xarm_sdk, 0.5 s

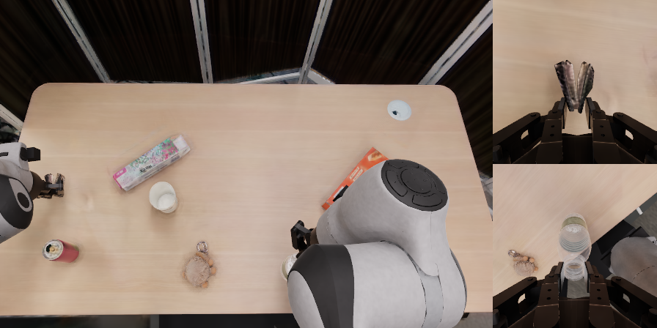R 231 -208 260, -15 16 -98, -73 -68 1, 25. L 465 406 73, 15 1 -99, 8 -100 0, 23. Camera 191 -74 890, 37 -4 -93, -7 -100 2
right.set_servo_cartesian([231.3, -207.9, 259.8, 179.7, 12.7, -47.3])
right.set_gripper_position(252)
left.set_servo_cartesian([465.2, 406.3, 72.8, -180.0, -8.9, 4.5])
left.set_gripper_position(228)

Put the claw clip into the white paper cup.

right.set_servo_cartesian([228.2, -212.5, 236.1, 179.7, 12.7, -47.1])
right.set_gripper_position(287)
left.set_servo_cartesian([464.6, 405.5, 73.0, -180.0, -8.8, 4.5])
left.set_gripper_position(42)
